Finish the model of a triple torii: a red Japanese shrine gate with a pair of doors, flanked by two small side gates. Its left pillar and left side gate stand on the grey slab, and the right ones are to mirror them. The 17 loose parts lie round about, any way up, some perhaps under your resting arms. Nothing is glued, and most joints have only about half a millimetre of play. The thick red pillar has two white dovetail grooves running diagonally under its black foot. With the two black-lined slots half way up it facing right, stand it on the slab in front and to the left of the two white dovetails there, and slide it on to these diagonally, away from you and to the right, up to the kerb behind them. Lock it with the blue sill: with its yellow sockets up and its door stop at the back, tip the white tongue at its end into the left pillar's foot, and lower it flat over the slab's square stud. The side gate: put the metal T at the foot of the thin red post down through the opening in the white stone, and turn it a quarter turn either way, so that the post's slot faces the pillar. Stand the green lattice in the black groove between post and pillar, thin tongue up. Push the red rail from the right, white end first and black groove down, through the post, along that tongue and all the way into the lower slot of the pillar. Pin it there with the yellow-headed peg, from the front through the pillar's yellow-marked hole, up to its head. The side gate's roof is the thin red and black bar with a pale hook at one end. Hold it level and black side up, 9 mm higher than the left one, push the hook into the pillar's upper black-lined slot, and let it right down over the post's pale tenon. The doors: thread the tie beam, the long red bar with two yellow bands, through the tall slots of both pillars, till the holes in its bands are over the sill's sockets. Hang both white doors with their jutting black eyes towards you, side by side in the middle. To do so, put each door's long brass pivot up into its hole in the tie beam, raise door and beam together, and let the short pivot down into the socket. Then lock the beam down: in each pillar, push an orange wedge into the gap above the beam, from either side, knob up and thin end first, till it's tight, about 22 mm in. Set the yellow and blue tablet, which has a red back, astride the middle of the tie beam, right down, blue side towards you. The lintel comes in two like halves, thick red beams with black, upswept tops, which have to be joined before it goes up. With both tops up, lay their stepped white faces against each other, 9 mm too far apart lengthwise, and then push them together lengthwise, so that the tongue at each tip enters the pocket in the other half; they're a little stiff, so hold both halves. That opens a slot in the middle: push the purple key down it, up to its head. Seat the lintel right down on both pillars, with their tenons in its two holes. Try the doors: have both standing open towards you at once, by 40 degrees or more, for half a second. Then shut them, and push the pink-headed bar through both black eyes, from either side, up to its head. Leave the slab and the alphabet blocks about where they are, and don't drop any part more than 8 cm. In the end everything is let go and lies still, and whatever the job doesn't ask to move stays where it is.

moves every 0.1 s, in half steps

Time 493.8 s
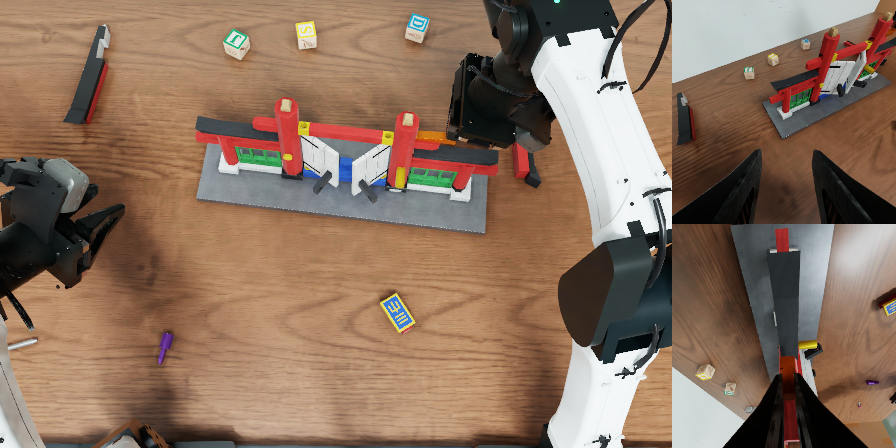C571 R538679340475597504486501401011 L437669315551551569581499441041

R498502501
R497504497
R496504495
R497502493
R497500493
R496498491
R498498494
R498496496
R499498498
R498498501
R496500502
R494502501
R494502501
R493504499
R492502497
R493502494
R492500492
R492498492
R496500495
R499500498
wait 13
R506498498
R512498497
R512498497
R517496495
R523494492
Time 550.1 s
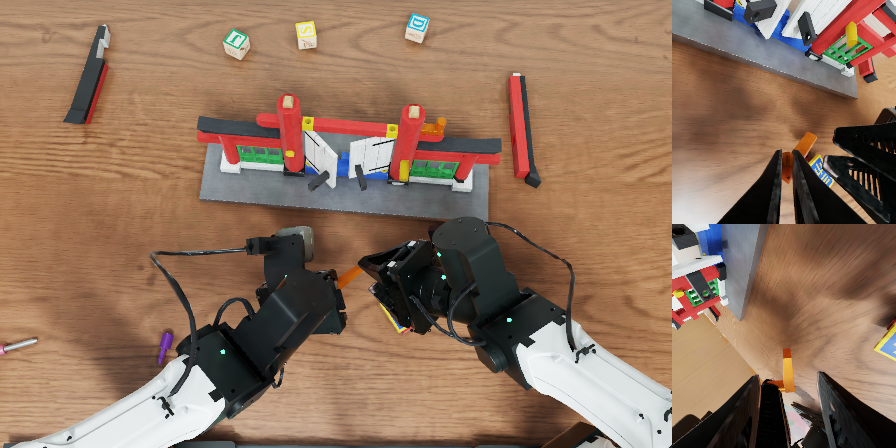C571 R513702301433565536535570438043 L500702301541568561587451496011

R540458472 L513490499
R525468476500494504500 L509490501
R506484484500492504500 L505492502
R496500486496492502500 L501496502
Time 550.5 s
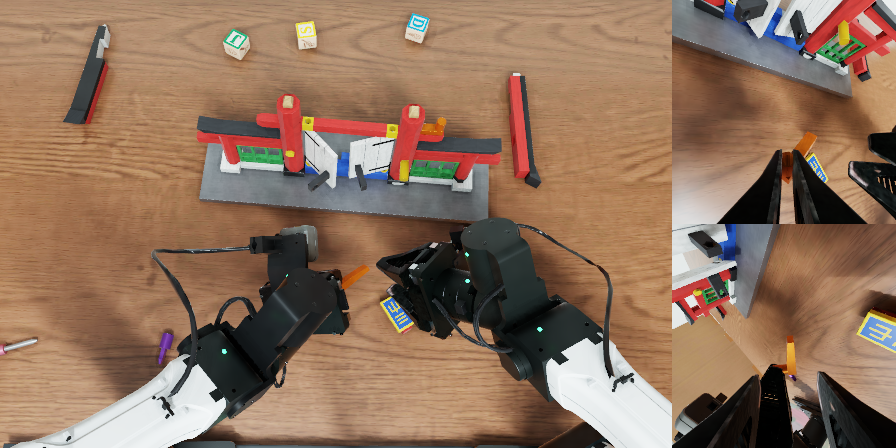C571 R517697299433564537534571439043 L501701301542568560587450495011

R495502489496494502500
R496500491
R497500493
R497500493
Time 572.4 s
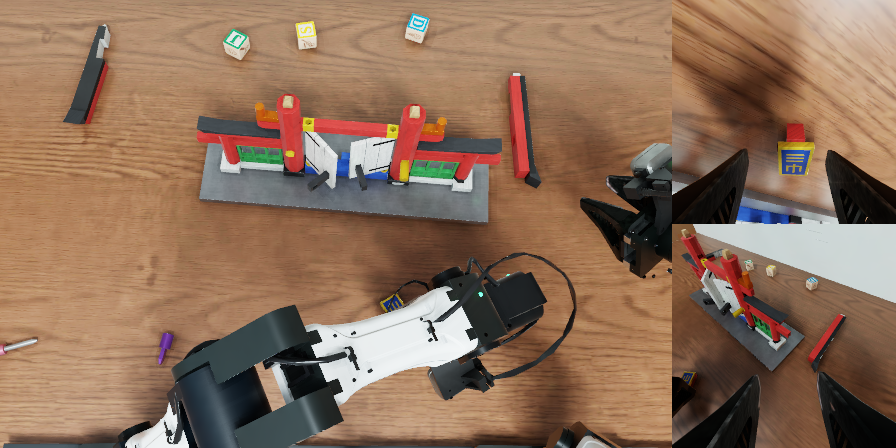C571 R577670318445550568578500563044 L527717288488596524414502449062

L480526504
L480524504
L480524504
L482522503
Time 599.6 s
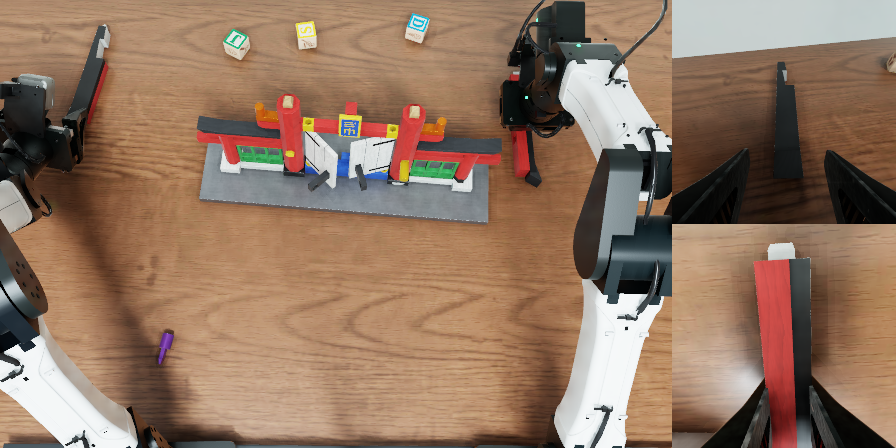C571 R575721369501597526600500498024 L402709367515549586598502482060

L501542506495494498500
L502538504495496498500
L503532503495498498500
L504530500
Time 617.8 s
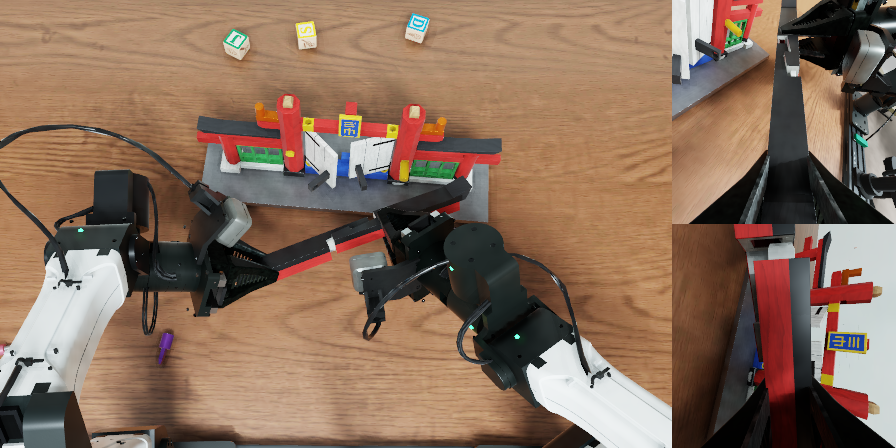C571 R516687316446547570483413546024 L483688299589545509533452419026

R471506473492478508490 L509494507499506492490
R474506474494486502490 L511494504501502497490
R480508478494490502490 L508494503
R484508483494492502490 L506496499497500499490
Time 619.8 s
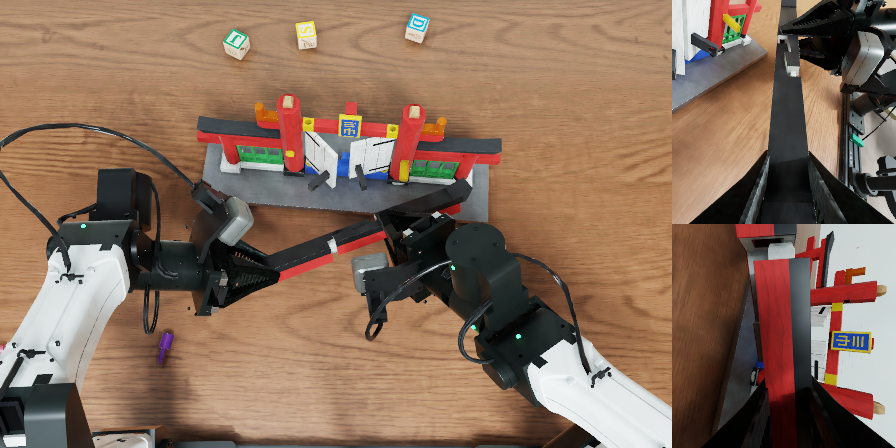C571 R517688316446548570484413547024 L483689299589545508533449420026

R498504494
R498504494
R497502497
R497500497
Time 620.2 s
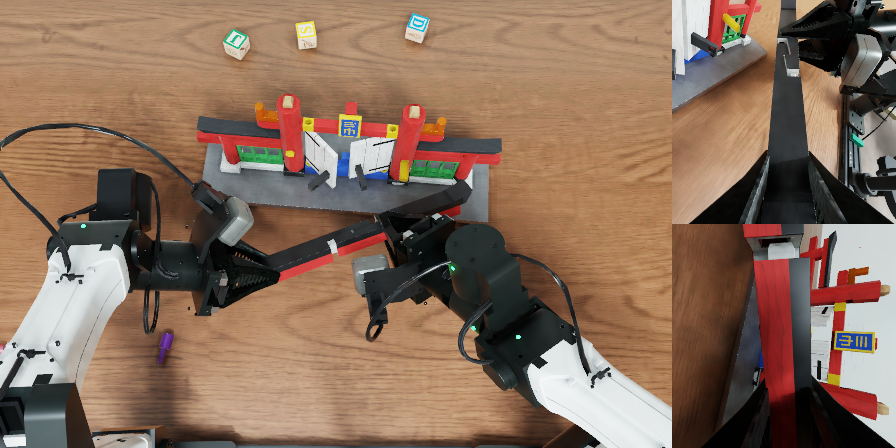C571 R517689315446549569483414548024 L483689299589545508533449420026

hold
R498496501
R502496504
R502496504
R502496504
R502496504
R502496504
R493496499 L503500501502500499490
R487498495500496500490 L507498501504502500490
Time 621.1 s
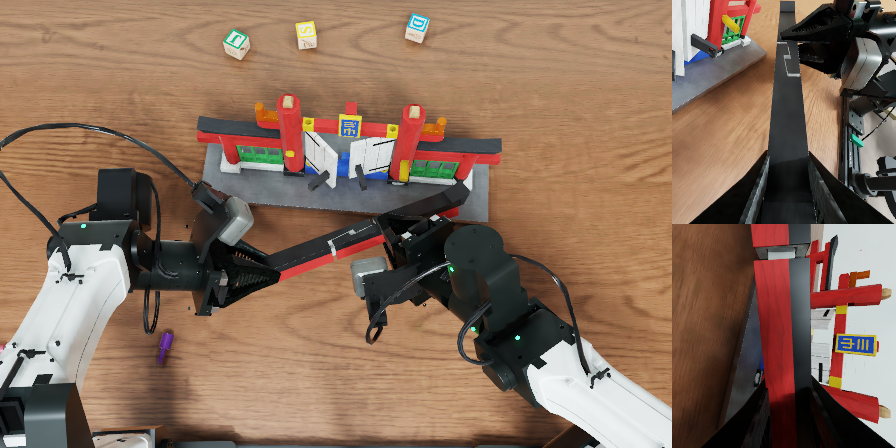C571 R516689315446549569483414548024 L483689299589545508532450420026

R487496495499494503490 L505498502504504498490
R485496496499490503490 L501498502502504495490
R478494490498486505490 L502496504502504495490
R471492484499482507490 L505494507505506491490
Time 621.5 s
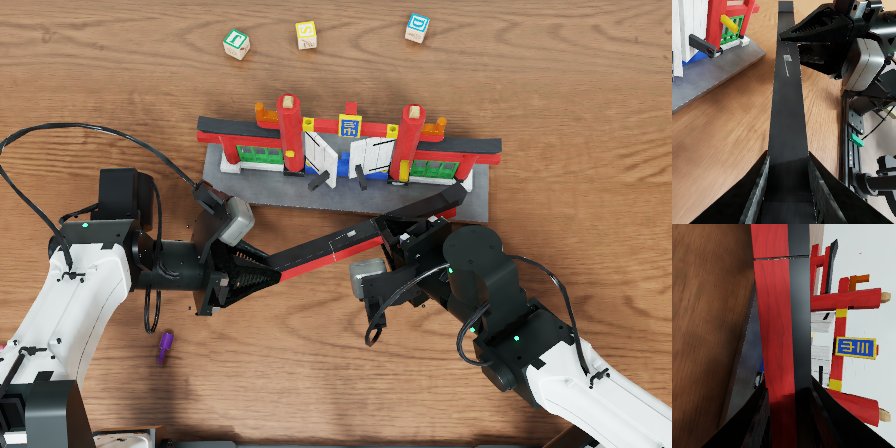C571 R516689315445549568482414548024 L483689299589544507532449420026

R471492484499482507490 L506494508508506492490
R471490484497482508490 L506492508508506492490
R471490484499484507490 L507488506507504495490
R471488484501488506490 L508486503507502497490
R473488483500490504490 L510486502506498498490
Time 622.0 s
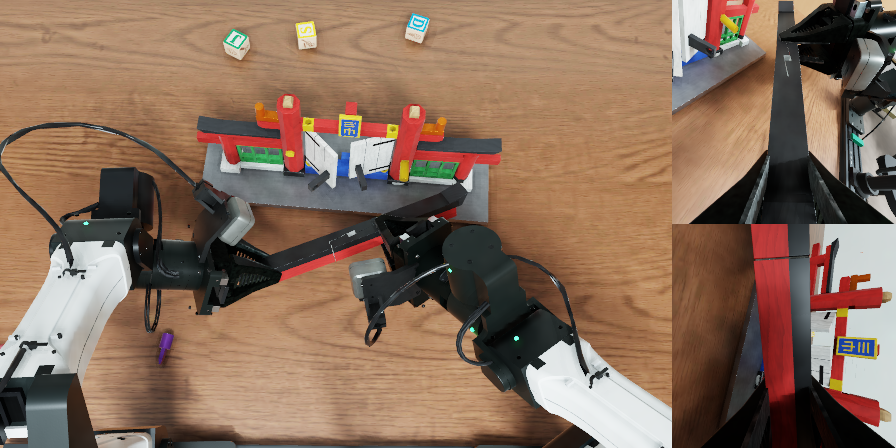C571 R516689315445549568482414548024 L484689300589544507531450419026

R473488483502492504490 L510484498506496499490
R474488485500490504490 L506486498501498497490
R477492488499486507490 L503490501498500494490
R483494492498490505490 L501494502495502493490
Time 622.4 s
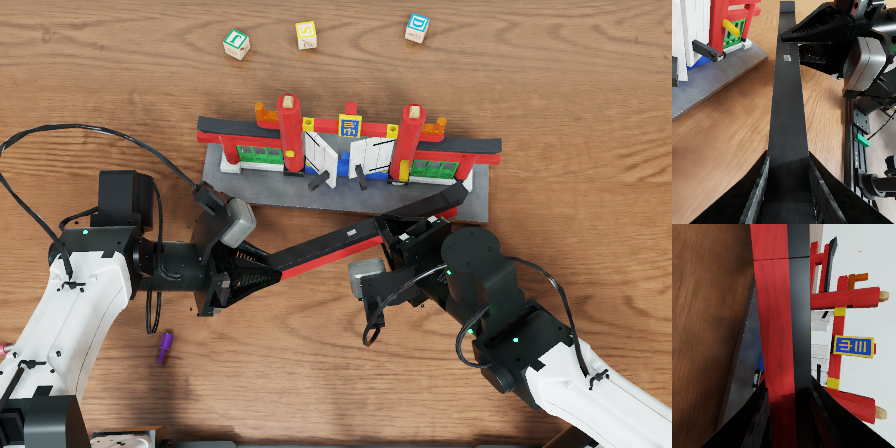C571 R516688315446548569482413547024 L484689299589545509533452418026

R489496494497494503490 L501496502494500496490
R495498498499496503490 L502498504
R501498502498500501490 L500500504
R504500505498502501490 L499500503497500499490
R504498505
R504498505
R504498505
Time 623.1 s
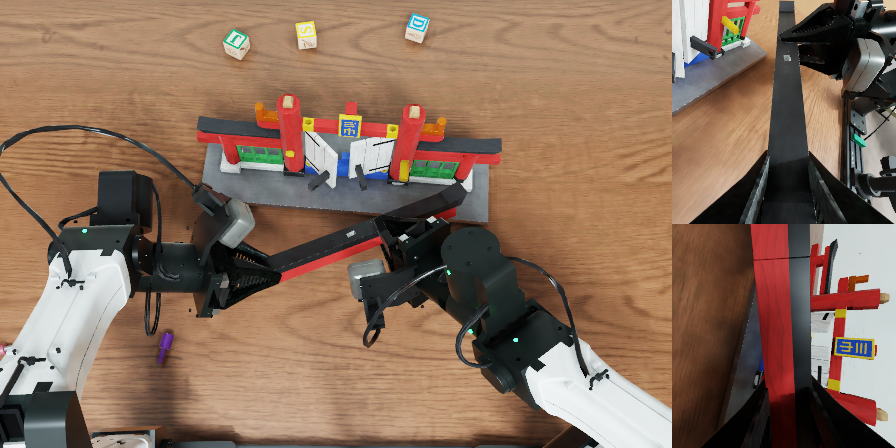C571 R515689314445549568482414547024 L483689299589545508532451419026

R504498505
R502496506 L500500504
R502496504 L500498504
R500496504 L500498504
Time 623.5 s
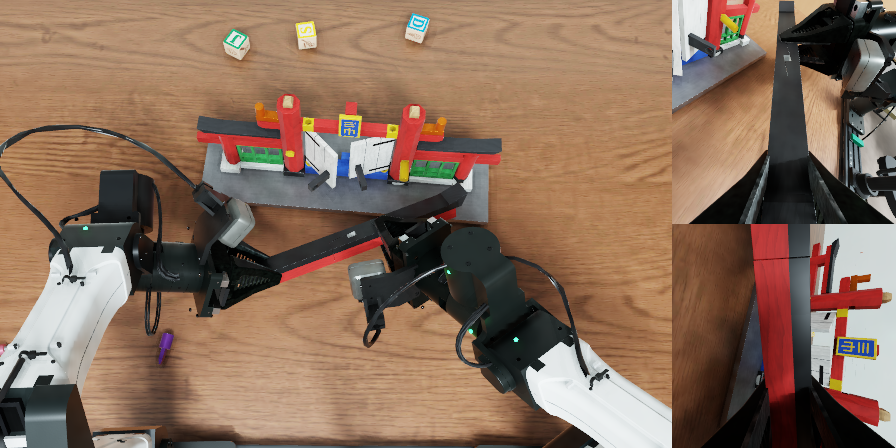C571 R516689314445549568482414548024 L484689299589545507532449420026

R499496503
R499496503
R499496503
R499496503
R499496503
R499496503
R499496503
hold
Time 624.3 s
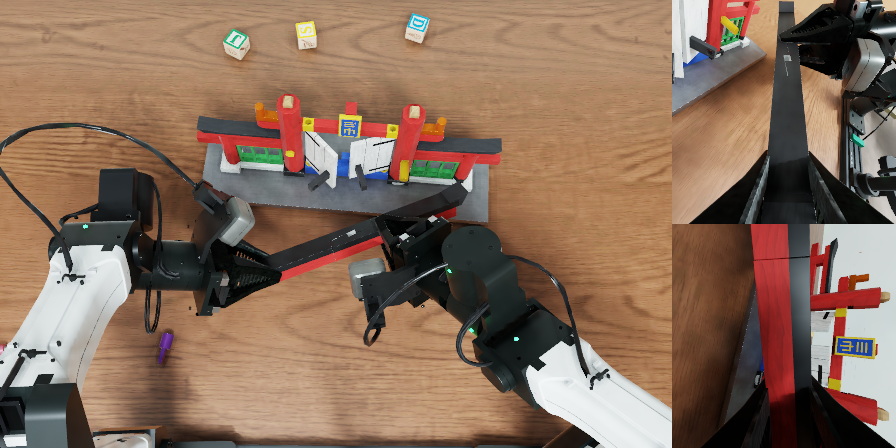C571 R516689315445549568482414548024 L484689299589545508532450419026

hold
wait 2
L500502500500500500516
L500502500498500501516
L499502498498500501511
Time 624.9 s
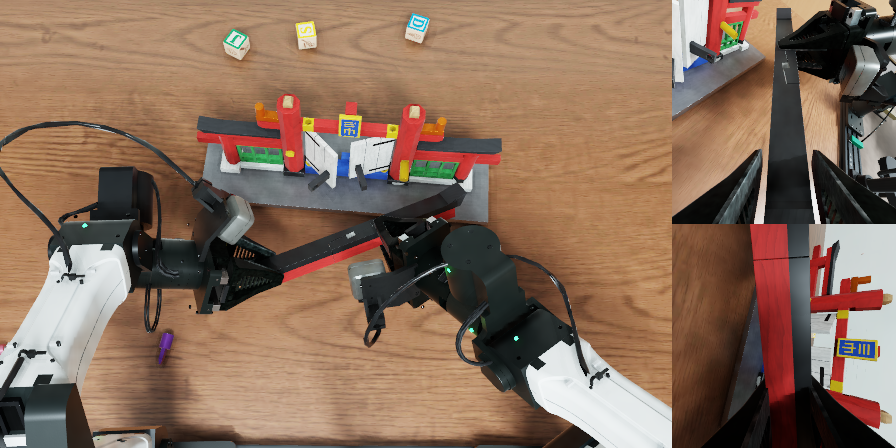C571 R515689314445549567482414548024 L484688300590543508531450419040

R502496504 L498508496
R502496504 L498510496
R502496504 L498510496
R502496504 L497510497
R502496506 L497508497
R502496506 L498508496
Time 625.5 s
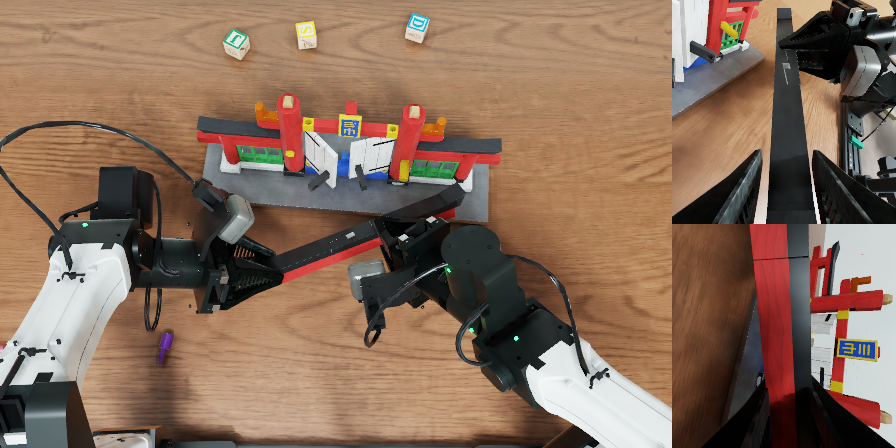C571 R515689314445549567482414548024 L484688300590543508531450419040

R502496504 L498506496
L498506496
L498504496
L500502496
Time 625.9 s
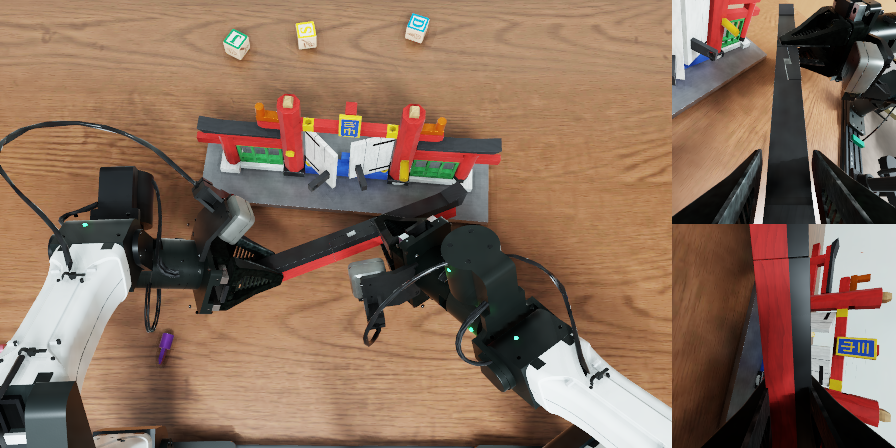C571 R516689315445549568482414548024 L484688300589544508532450419040

L501502497
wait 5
L483494496
L467486494
L453468512506498498500
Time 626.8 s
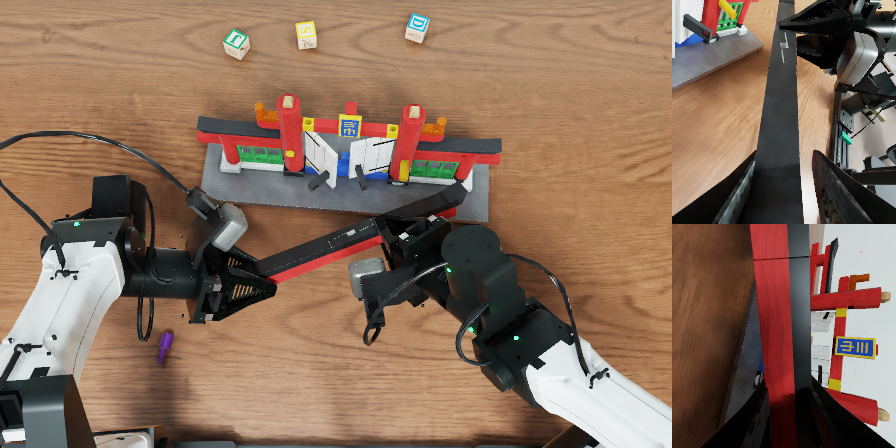C571 R516689315445549568482414548024 L481688296589544505533442426041

L446450536516496497500
L459452561519496509509
L474462576518496521509
L481476578503490532500
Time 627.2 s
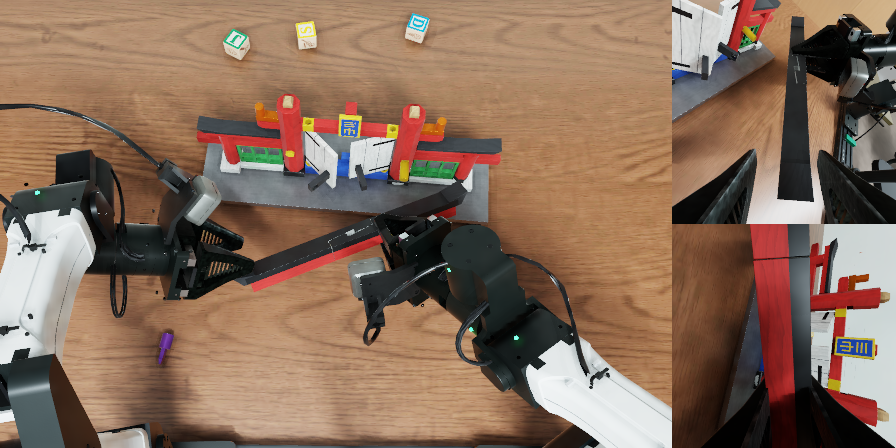C571 R515689315445549568482414548024 L475682304587548510538447424049

L481490571488480538500
L480494570480472539500
L477492573478466540500
L475484578481458536500
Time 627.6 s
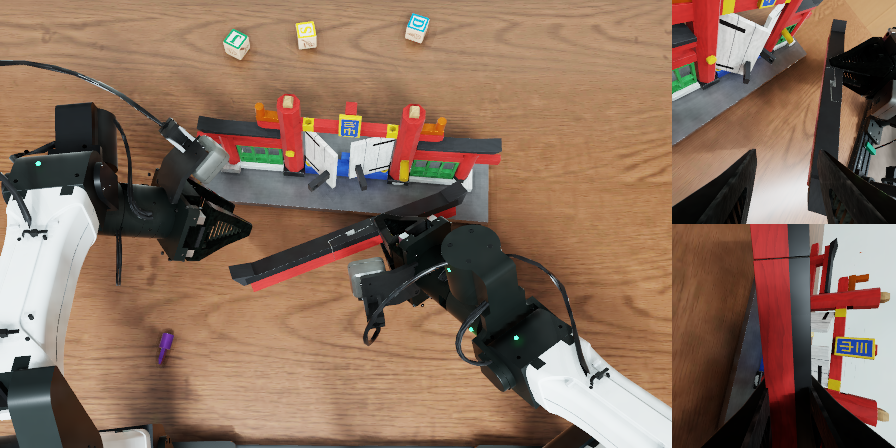C571 R515688315445549568482414548024 L472680314575565516556452432049

L474480581484454535500
L469508550477458534500
L466536521469464535500
L462562492464472537500
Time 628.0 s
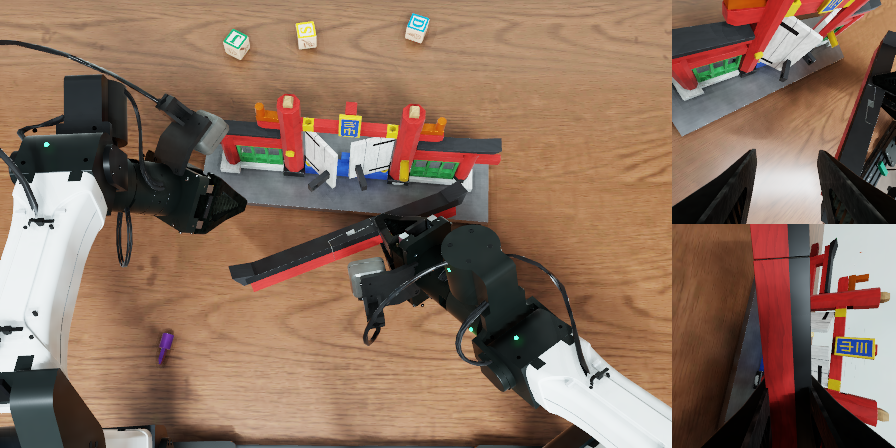C571 R515688315445549568482414548024 L469683320560578518574455450049

L463568479464480537500
L470548485477486527500
L469552474475488528500
L466562460470490532500
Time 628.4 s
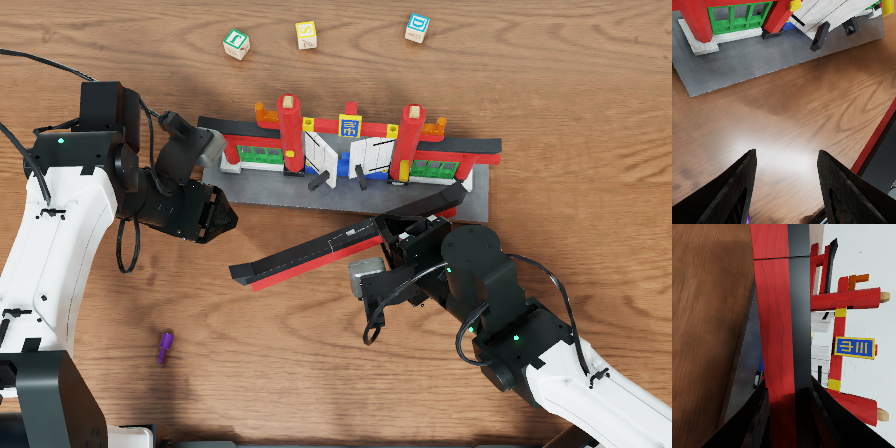C571 R515688315445549568482414548024 L465691316547588510583460462049

L473552468474492526500
L467552464473494529500
L464554457470494532500
L456560443466494538500
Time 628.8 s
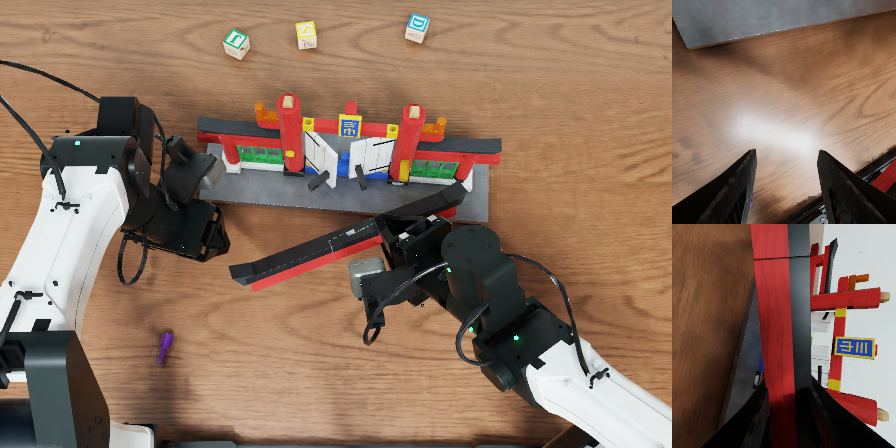C571 R515688315445549568482414548024 L461699309535594497589466470049

L452560438464494544500
L445552439465496545500
L444546441468498546500
L454532459478500535500
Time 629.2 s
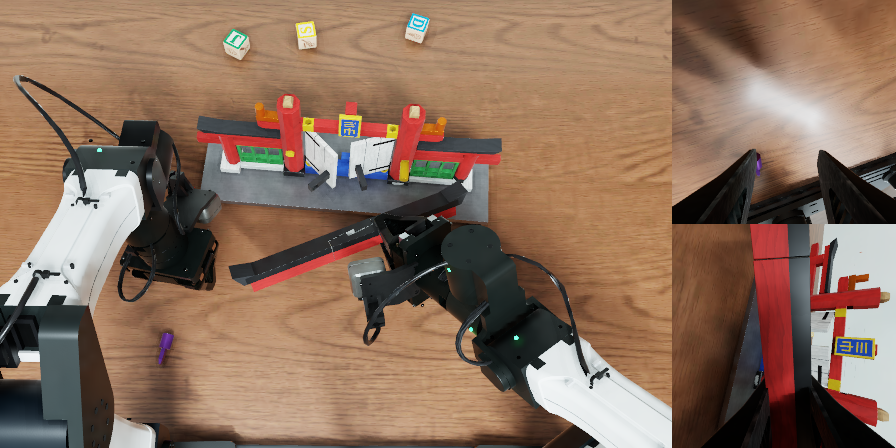C571 R515688315445549568482414548024 L454707299516596479595479477049

L458524463481502532500
L462518466482502529500
L465518465482502529500
L468516470485502526500
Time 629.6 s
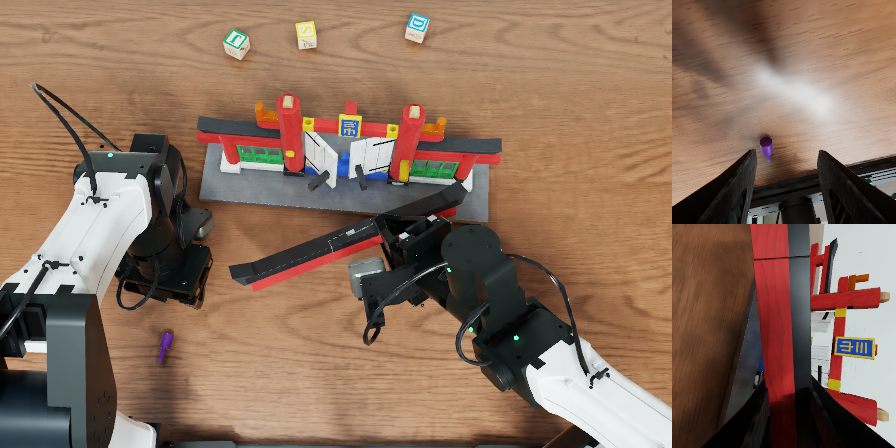C571 R515688315445549568482414548024 L450710294505595471597488478049

L476510480489502520500
L478508483490502517500
L480506483492502517500
L479506481490502517500
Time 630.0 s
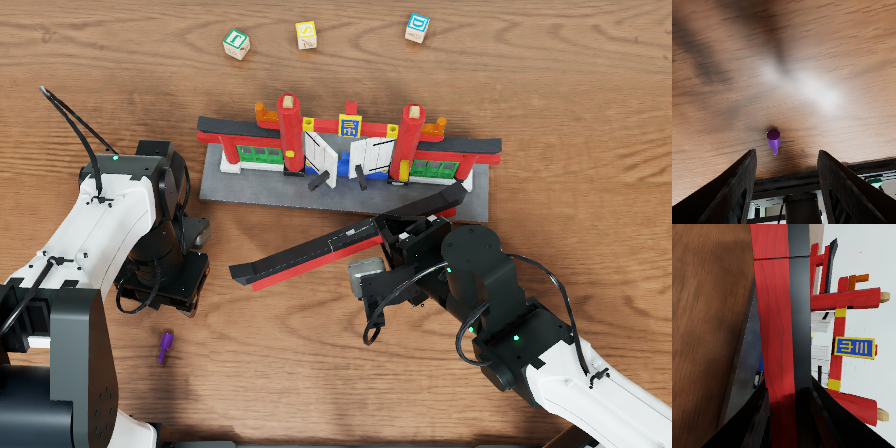C571 R515688315445549568482414548024 L448711291499594467597493478049

L479506481490502517500
L480506483492502517500
L480506483491502515500
L484504487492502512500
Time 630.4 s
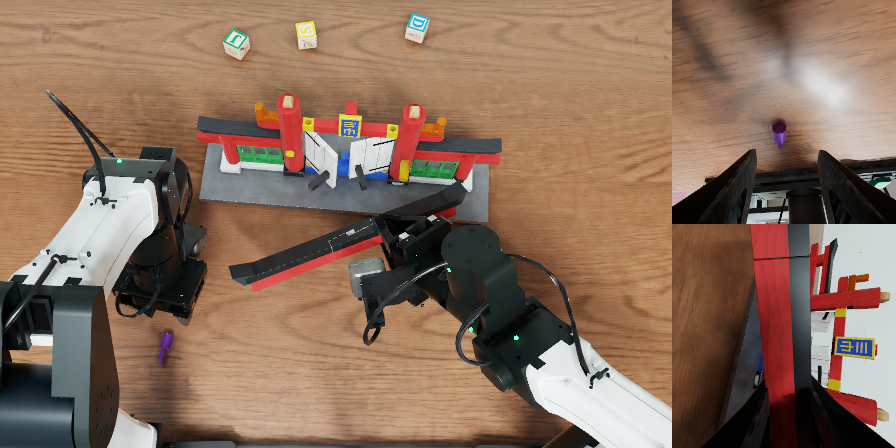C571 R515688315445549568482414548024 L446711289494593464597497478049

L488504492494502511500
L491502493495502509500
L491502495497502508500
L491502495496502506500
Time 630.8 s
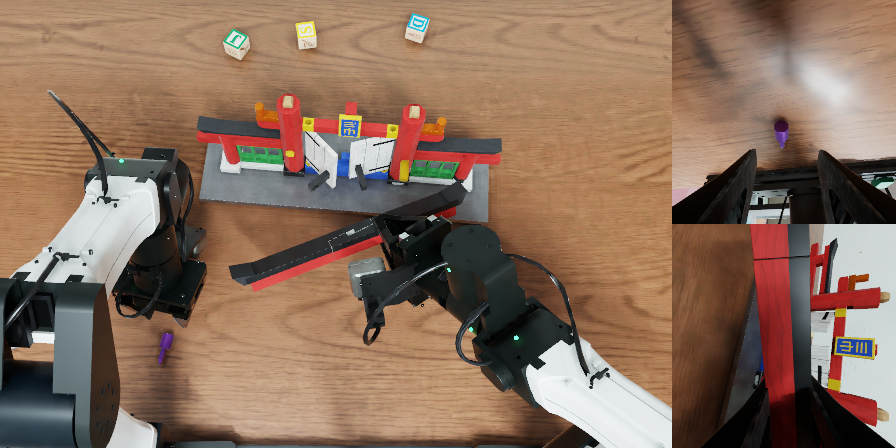C571 R515688315445549568482414548024 L446711288493593463597498477049

L492502497496502506500
L494502496
L496500500
hold
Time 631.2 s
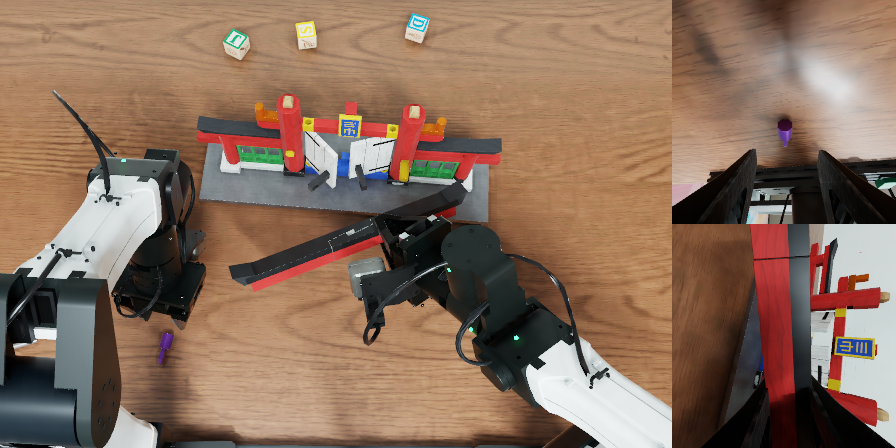C571 R515688315445549568482414548024 L445712288491592461597500477049

hold
hold
hold
L498514496502496499500
L498528490502494499500
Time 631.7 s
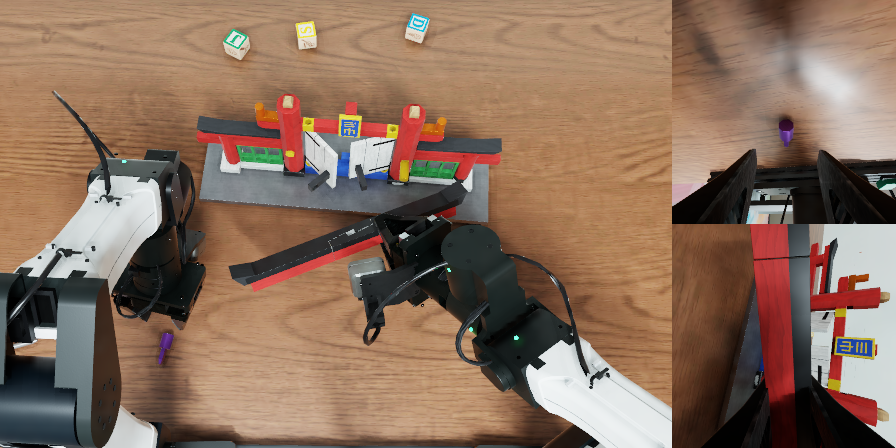C571 R515688315445549568482414548024 L444713287490592462597501477049

L497536484502494499500
L497532484
L496526486
L498520490
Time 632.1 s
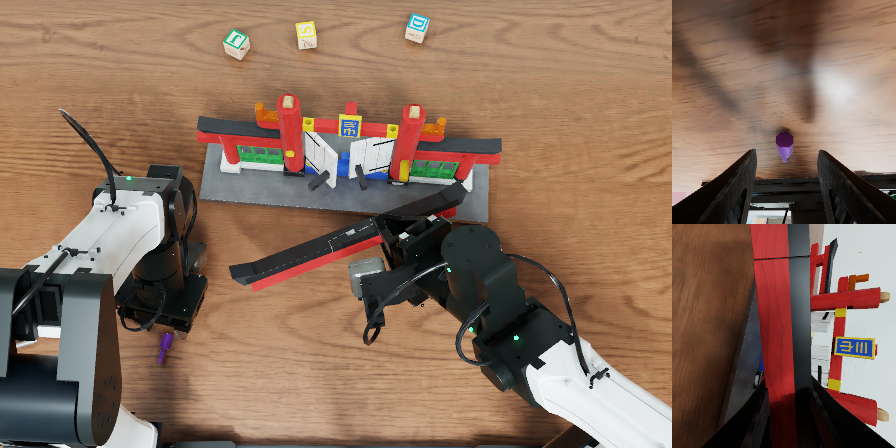C571 R515688315445549568482414548024 L444718285490592462597501477049

L497518493
L498518494
L497520493
L498514494
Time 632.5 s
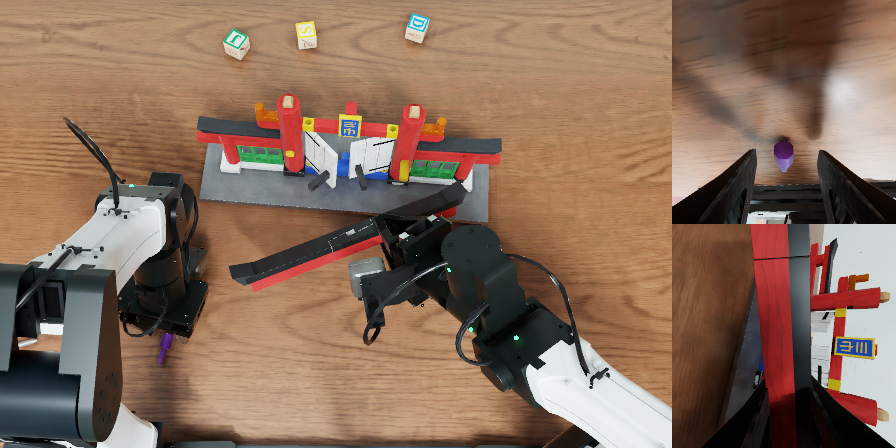C571 R515688315445549568482414548024 L444720284490592462597501477049

L496512495
L497512497
L497512497
L497508497
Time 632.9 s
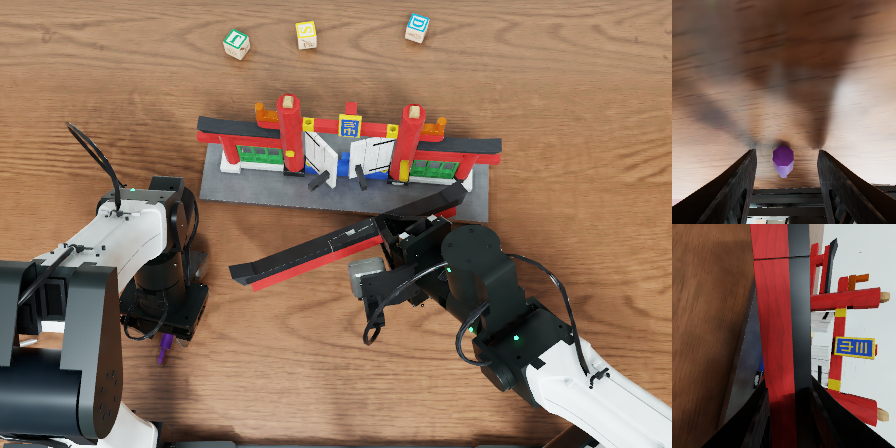C571 R515688315445549568482414548024 L444722283490592462597501477049

L497504499
L497504499
L498504501
L496504502
L498502501
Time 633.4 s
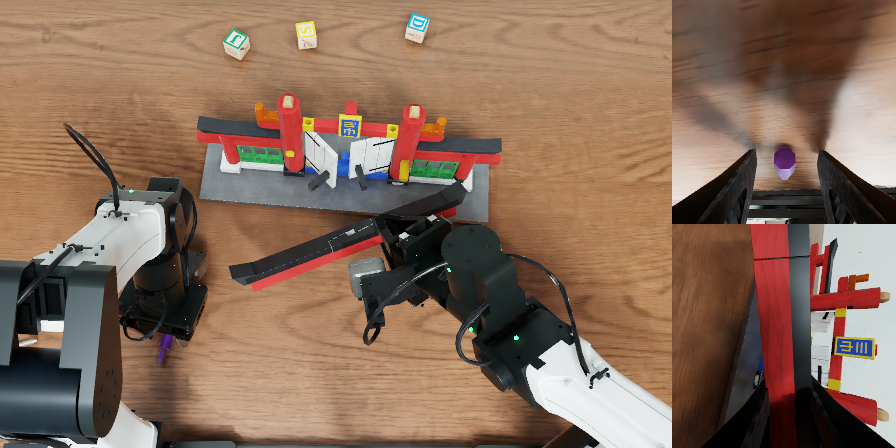C571 R515688315445549568482414548024 L444722283491592462598501478049

hold
hold
hold
hold
L502500499499500498464
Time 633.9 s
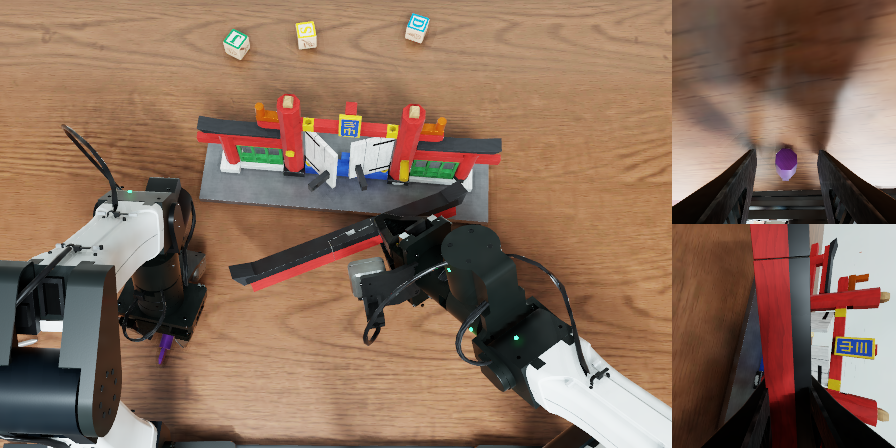C571 R515688315445549568482414548024 L444722283491592462598501479040

L500500500499500498464
L500500500500500500484
hold
hold
hold
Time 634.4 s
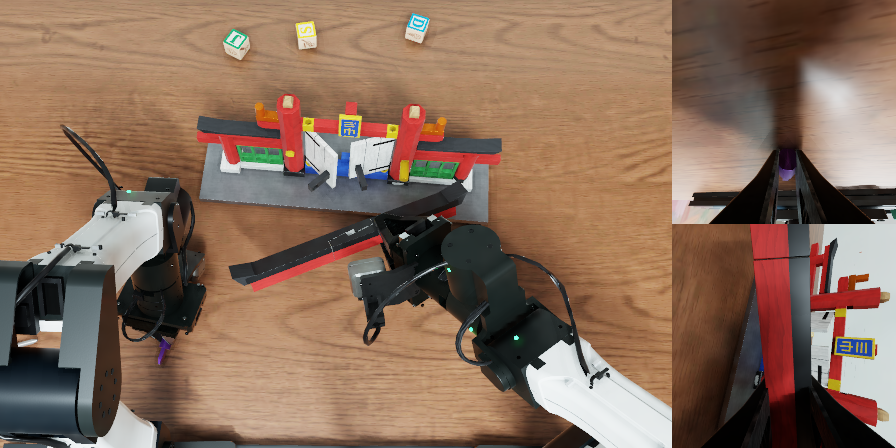C571 R515688315445549568482414548024 L443722283491592462598501479015

L500500500500500500491
L500500500500500500491
L500500500500500500493
L500500500500500500493
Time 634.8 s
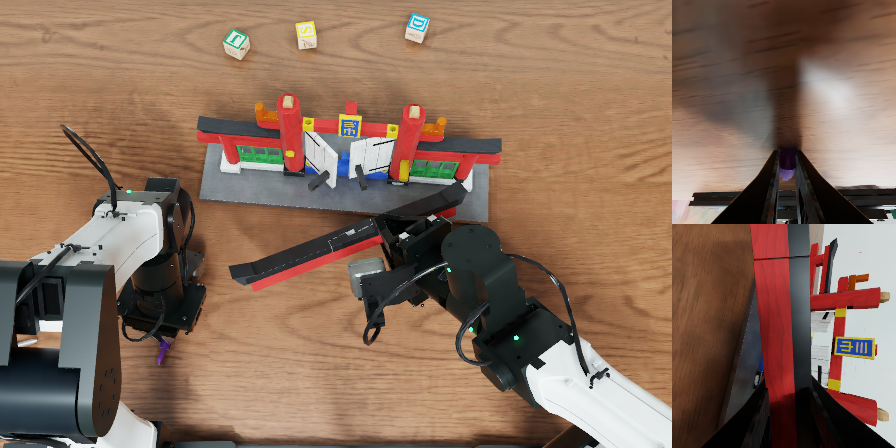C571 R515688315445549568482414548024 L443722283491592462598501479014

L500500500500500500493
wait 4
L502484499
L501468497
L508434503507498495490
L515406520518498490490
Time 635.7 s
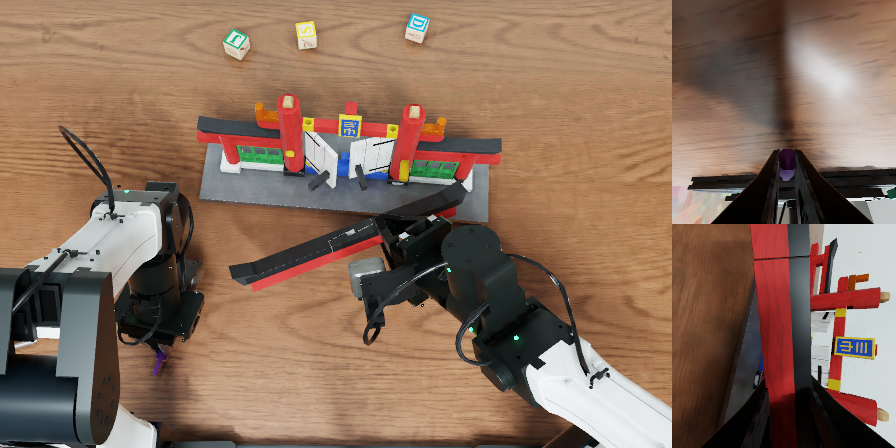C571 R515688315445549568482414548024 L444717279491590456598500479014

L530388535535496481490
L542386537544494470490
L552388530545494463490
L556390528545496459490
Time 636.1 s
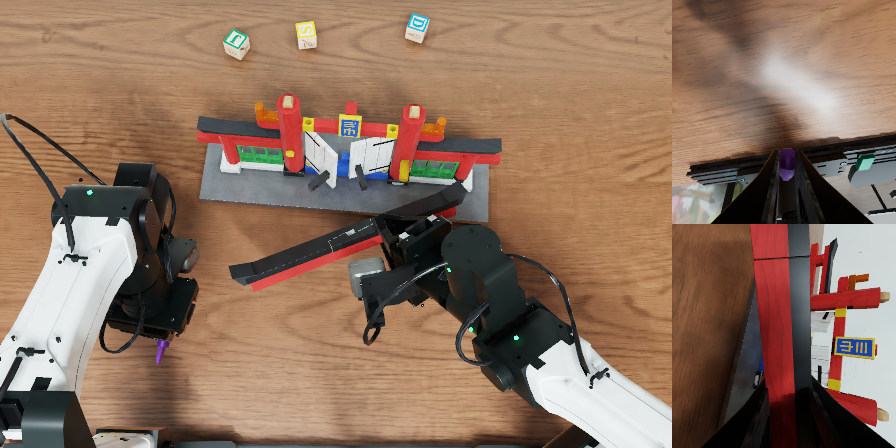C571 R515688315445549568482414548024 L449700282504596473598491481014

L560396529545498457490
L562396528542500456490
L565400529542502456490
L565404531541504454490
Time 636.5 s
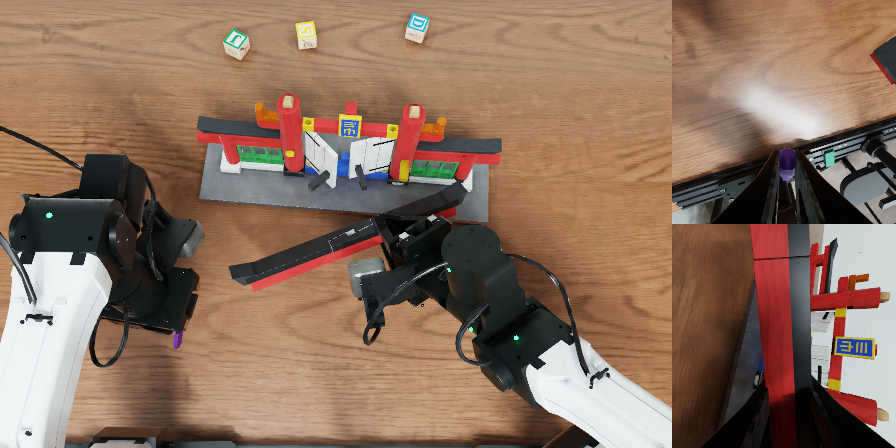C571 R515688315445549568482414548024 L457687285523597492595476479014

L570410531541508454490
L572412532541510454490
L576418535540512452490
L578422540540514452490
